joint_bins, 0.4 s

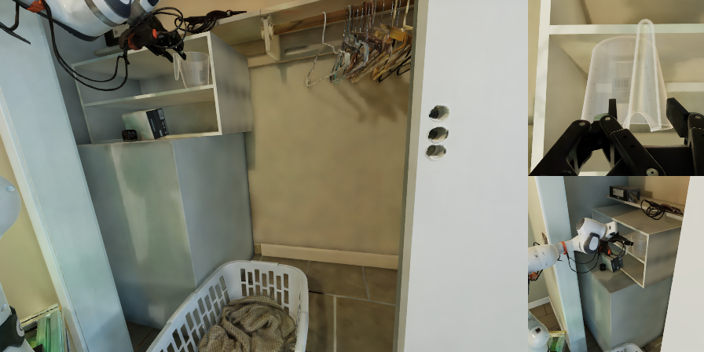R joints 47 -17 -15 -106 -16 152 15, 573 319 300, 80 38 -47, -43 90 0, 50. Camera 152 -517 19, 69 69 -22, 70 -71 -8

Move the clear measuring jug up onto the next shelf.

122 97 138 105 118 119 135 255
